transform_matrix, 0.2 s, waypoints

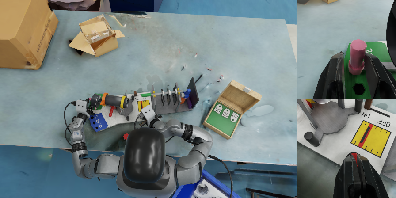R 258 34 73, 56 49 -67, 66 -75 -1, 3. L 327 325 42, 94 -13 -31, -14 -99 0, 25. Camera -30 9 983, 38 1 -92, 8 -100 2
right matrix: 0.508 0.656 0.558 0.258 0.434 -0.755 0.492 0.034 0.744 -0.008 -0.668 0.073; gripper: 0.003
left matrix: 0.305 -0.138 0.942 0.327 -0.041 -0.990 -0.132 0.325 0.951 0.001 -0.308 0.042; gripper: 0.025

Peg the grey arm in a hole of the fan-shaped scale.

right matrix: 0.500 0.659 0.562 0.259 0.437 -0.752 0.492 0.034 0.747 -0.001 -0.665 0.057
left matrix: 0.294 -0.144 0.945 0.327 -0.030 -0.990 -0.141 0.323 0.955 0.013 -0.295 0.043; gripper: 0.027
